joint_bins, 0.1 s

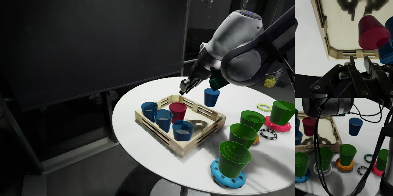R joints 8 29 2 -116 -8 175 11, 714 132 146, 50 10 -86, -13 99 4, 27. Camera 286 563 448, 76 -42 -49, -51 -86 -4

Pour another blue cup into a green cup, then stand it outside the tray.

131 131 128 132 129 128 130 79
